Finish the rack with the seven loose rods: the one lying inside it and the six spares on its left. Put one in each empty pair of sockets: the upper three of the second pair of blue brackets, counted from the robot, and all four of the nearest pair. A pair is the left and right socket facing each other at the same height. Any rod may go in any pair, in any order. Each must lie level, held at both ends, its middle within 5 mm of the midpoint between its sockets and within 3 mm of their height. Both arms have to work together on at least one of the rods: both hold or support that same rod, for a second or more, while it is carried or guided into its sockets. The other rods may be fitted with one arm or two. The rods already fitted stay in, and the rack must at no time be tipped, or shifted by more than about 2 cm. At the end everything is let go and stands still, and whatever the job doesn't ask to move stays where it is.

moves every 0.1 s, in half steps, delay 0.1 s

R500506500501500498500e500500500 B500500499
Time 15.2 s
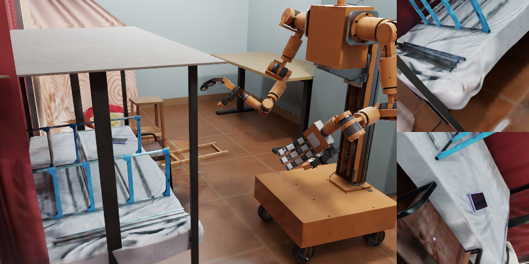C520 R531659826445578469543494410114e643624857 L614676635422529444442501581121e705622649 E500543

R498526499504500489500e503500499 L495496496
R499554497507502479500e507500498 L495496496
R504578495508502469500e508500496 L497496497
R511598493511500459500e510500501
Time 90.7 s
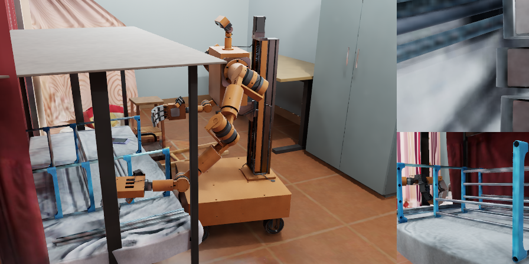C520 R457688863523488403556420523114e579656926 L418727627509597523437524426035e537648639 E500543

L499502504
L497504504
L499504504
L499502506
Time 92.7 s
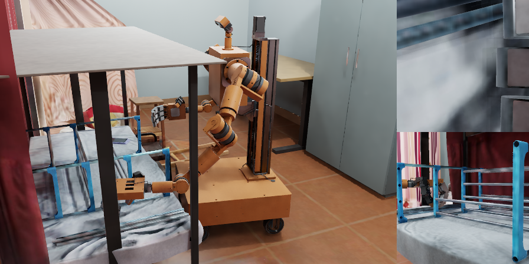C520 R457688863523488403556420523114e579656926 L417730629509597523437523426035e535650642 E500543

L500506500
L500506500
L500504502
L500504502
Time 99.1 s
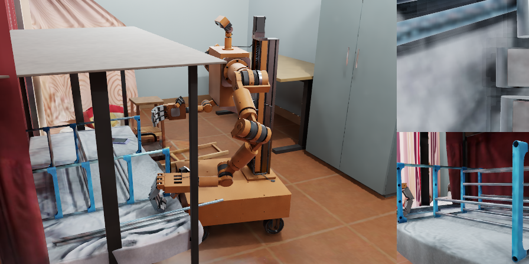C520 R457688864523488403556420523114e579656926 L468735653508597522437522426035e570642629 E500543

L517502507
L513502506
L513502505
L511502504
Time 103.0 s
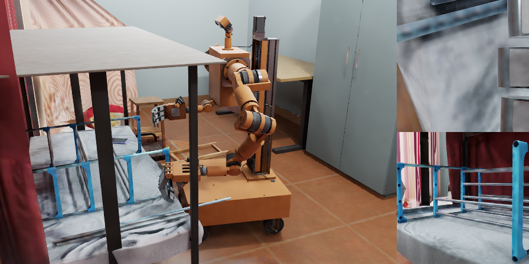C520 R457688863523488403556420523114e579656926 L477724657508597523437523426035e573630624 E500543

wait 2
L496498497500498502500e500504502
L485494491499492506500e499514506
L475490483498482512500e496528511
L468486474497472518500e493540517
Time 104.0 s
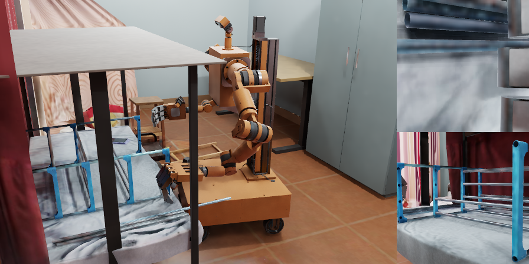C520 R457688864523488403556420523114e579656926 L470721648486598517463510408035e570643630 E500543

L519510453495440505500e475564546
L538520462498440500500e472562550
L555530476499440494500e470558551
L569536490500442488500e467554555
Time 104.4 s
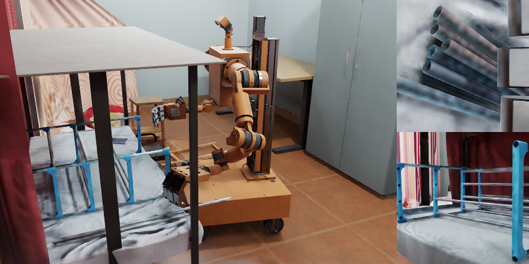C520 R457688863523488403556420523114e579656926 L476724638479598504506505400035e565656640 E500543

L576536508503448484500e468546553
L578532521503452482500e470538549
L574528528503460482500e473532546
L564524530505468483500e477524536
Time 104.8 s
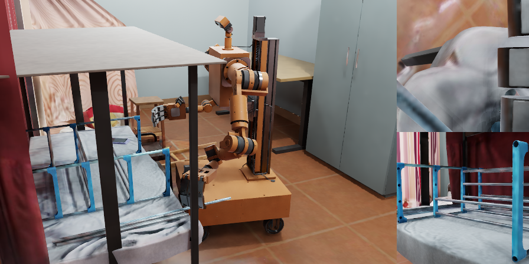C520 R457688863523488403556420523114e579656926 L492731639492600499544502410035e559665651 E500543

L548516527505476487500e483516527
L525508517501488492500e489510516
L509502506e497504506
hold
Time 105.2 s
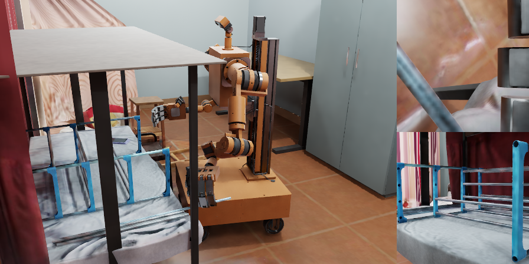C520 R457688863523488403556420523114e579656926 L501734643500600500556500417035e556669656 E500543

hold
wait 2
L500506502
L500510502
L500512500
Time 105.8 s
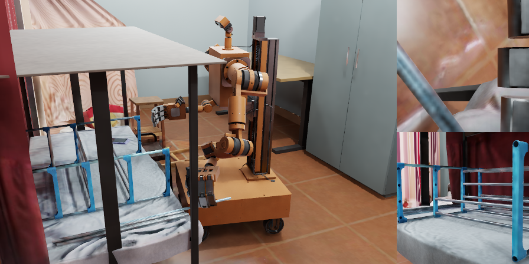C520 R457688863523488403556420523114e579656926 L501734644501600500557499418035e556669657 E500543

L500510500
L500510502e520508512
L500510502e522510512
L502508500
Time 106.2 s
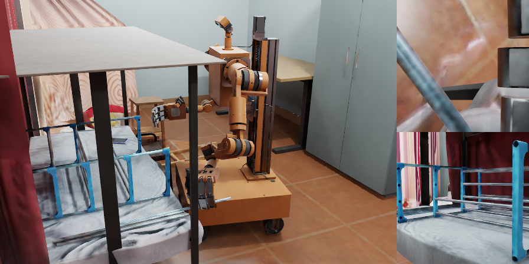C520 R457688864523488403556420523114e579656926 L501736644500600500557500418035e557670659 E500543

L502506500
L500506500
L500506500
L500504502e515504507
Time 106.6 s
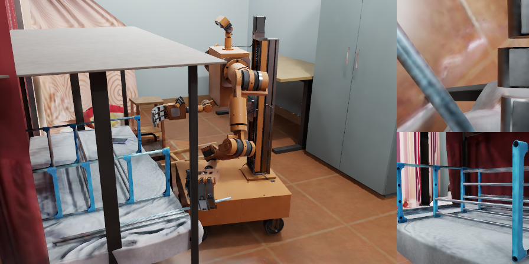C520 R457688864523488403556420523114e579656926 L501738644501600500557499418035e558671660 E500543

L500504502e517506507
L502506500
L502506500500502500500
L500504500
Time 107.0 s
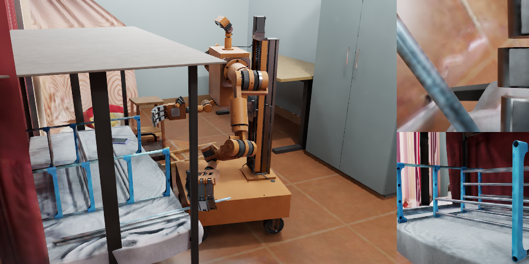C520 R457688864523488403556420523114e579656926 L501739644501600500557500417035e560672661 E500543

L500504500
L500504500
L500506500
L500506500
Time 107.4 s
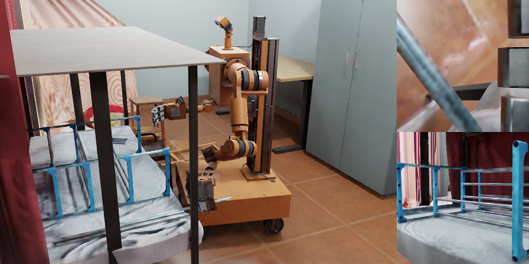C520 R457688864523488403556420523114e579656926 L501740644501600500556499417035e560672662 E500543

hold
L500502502500500500467e511504504
L500502500500500500467e511502504
hold
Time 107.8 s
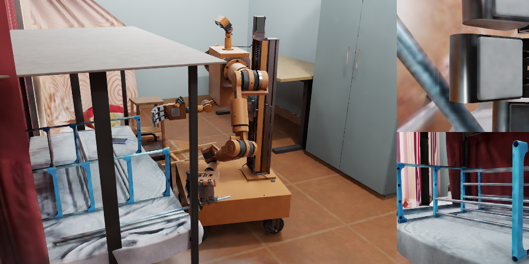C520 R457688864523488403556420523114e579656926 L501741644501600500556499417000e561673662 E500543

hold
hold
hold
hold
hold
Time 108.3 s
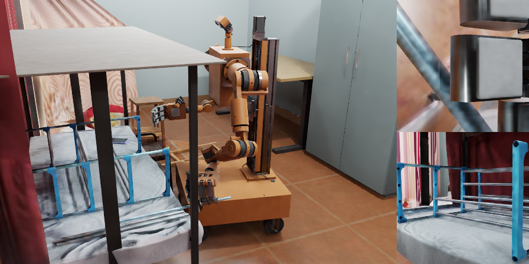C520 R457688864523488403556420523114e579656926 L501741644501600500556499417000e561673663 E500543

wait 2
L500480502
L500460500
L500434498499500508500
L498414498495500515500
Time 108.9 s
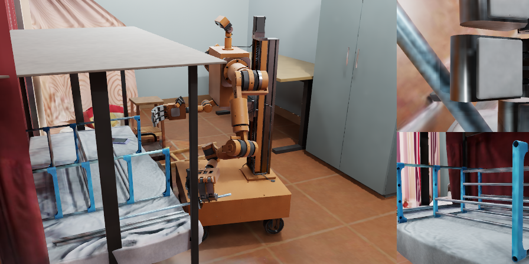C520 R457688864523488403556420523114e579656926 L501735645501600500556500417000e562672660 E500543

L500448498496500511500
L500488500e514502503
Le511504506
hold
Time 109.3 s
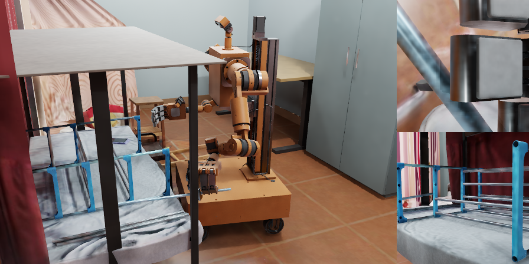C520 R457688864523488403556420523114e579656926 L501726644494600498556501417000e563670657 E500543

hold
hold
L502498500500502502500e508500501
L511494504498506510500e530500502
L525488509496512520500e560500505
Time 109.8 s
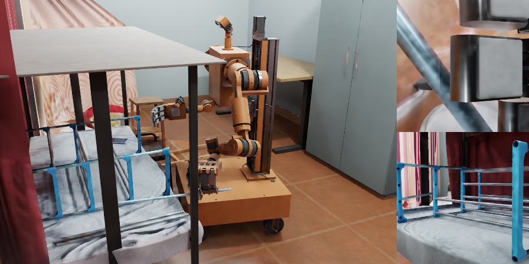C520 R457688864523488403556420523114e579656926 L501725645492600498555503416000e566670657 E500543

L538476517495520530500e586494506
L548462525494526533500e604484507
L554448538495532536500e616474509
L558434551497536536500e621460508
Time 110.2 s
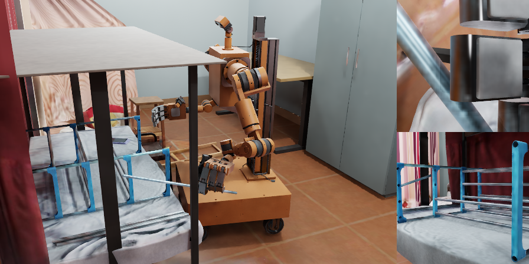C520 R458688864523488403556420523114e580656926 L509719649468595498539511408000e583667659 E500543

L559422564500538535500e615450507
L558416572502540533500e605442505
L553418575503540527500e591438504
L546428571504536521500e573442503
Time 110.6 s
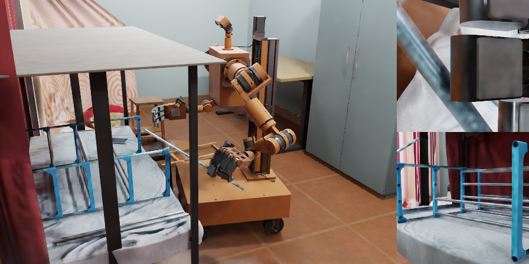C520 R458688864523488403556420523114e579656926 L520702663445583512507519402000e606657660 E500543

L536444557503528515500e551454501
L522466535502516509500e531470500
L510486514502506502500e512488500
L502496502
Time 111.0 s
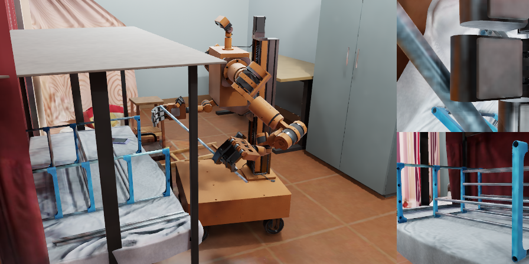C520 R457688864523488403556420523114e579656926 L527692673440577524489521403000e616649661 E500543

hold
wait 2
L491514506501500496500e495508503
L463554522503500484500e481530515
L430598548506502469500e462554528
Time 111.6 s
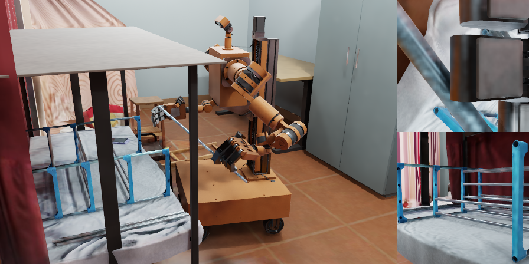C520 R457688863523488403556420523114e579656926 L525694674443578524489522403000e614651661 E500543

L399626583510508459500e440572538
L376626619512518458500e419582544
L364608651510530459500e402580545
L364576670508538467500e396570543
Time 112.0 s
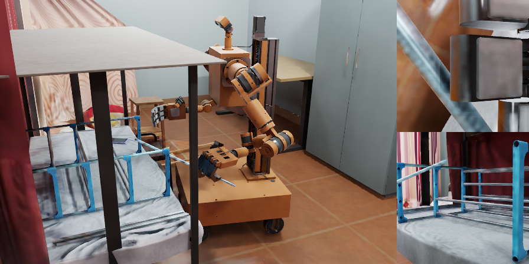C520 R457688863523488403556420523114e579656926 L503721694473591532489530405000e601665669 E500543

L379542664506540477500e399554540
L407516637503534484500e415538531
L445502585501522492500e446520518
L478498532500508498500e480508507
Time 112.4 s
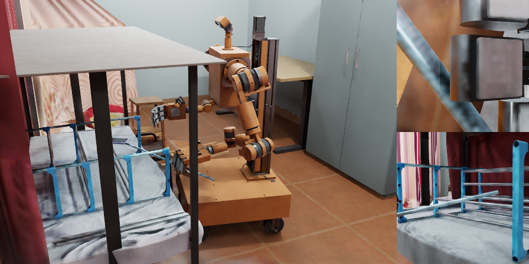C520 R457688863523488403556420523114e579656926 L481729726498592539470537412000e583675676 E500543

L495498505
hold
hold
hold
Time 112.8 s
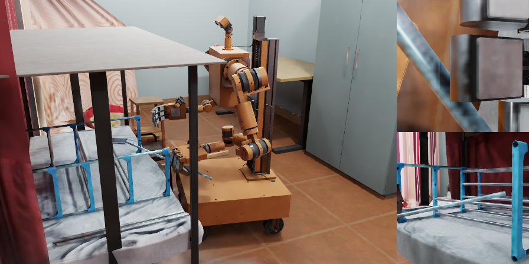C520 R458688864523488403556420523114e579656926 L479729728500592538468536412000e579676677 E500543

L494500501500504500500e493500493
L473500501498510500500e473500481
L445496500494516499500e447498466
L419488497488524498500e423494453
L403478496486530497500e405484440
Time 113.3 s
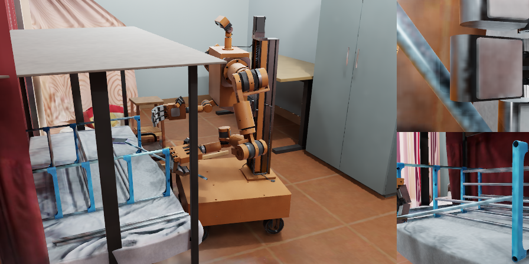C520 R457688863523488403556420523114e579656926 L471729728505594535461534415000e572675672 E500543

L392464492484534499500e393470431
L386448489480536500500e386454426
L389432485477538502500e388438424
L396418480477538504500e396422424
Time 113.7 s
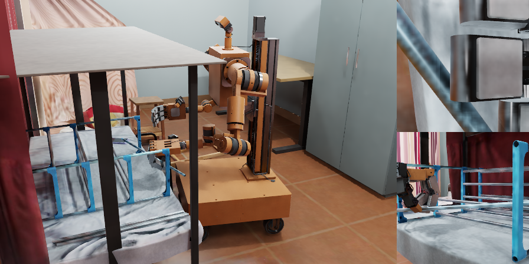C520 R457688863523488403556420523114e579656926 L449721726513597519440523424000e550668657 E500543

L407406476475536503500e408410428
L420400473477532506500e425406435
L435396476480528507500e441406444
L451404479480524507500e458414453
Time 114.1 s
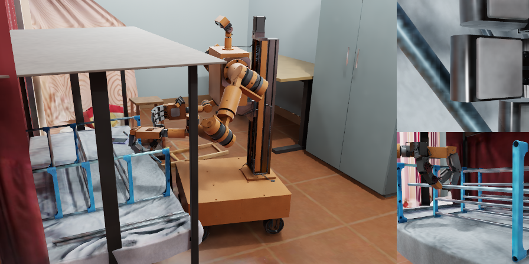C520 R457688863523488403556420523114e579656926 L430701721512599498421508439000e532650643 E500543

L464414483484520507500e472426464
L478434488491514504500e484444475
L487462494495508503500e492468486
L494486497e497488495
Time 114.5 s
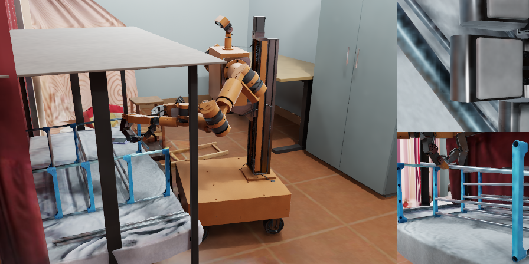C520 R457688863523488403556420523114e579656926 L423685718507599487414499449000e527636636 E500543

hold
hold
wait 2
L495512493503500496500e498496500
L479540470509498485500e497490495
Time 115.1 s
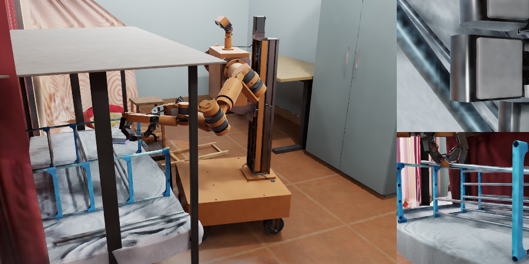C520 R457688863523488403556420523114e579656926 L423685718507599487413500451000e526634635 E500543

L465566438517494477500e497486493
L459576413524490472500e499482492
L463568402526488470500e499480492
L476552410523486474500e499482492
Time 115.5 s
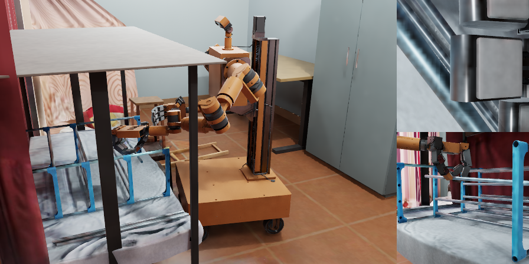C520 R457688863523488403556420523114e579656926 L416698704525597503418523448000e526631633 E500543

L487528441515490484500e499488496
L496508479507498495500e500496498
L499502496
hold
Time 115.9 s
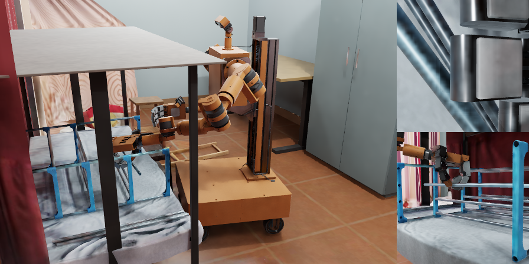C520 R457688863523488403556420523114e579656926 L414704693534593514424536446000e526629632 E500543

hold
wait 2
L494500501
L491500502
L491498502
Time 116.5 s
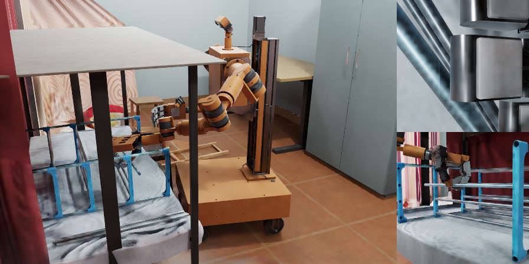C520 R457688863523488403556420523114e579656926 L413704693534593513424536446000e526629633 E500543

L492500500
L492500500
L493500503500502500500
L494500501
